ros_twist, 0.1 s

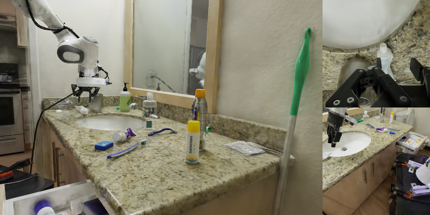R 614 -9 87, 28 40 -87, -78 62 3, 53. Camera -278 -844 235, 91 39 -15, 40 -92 3

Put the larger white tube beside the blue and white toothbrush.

twist: {linear: {x: 0.015, y: 0.029, z: 0.000}, angular: {x: 0.01, y: 0.03, z: 0.01}}
gripper: {position: 0.053}
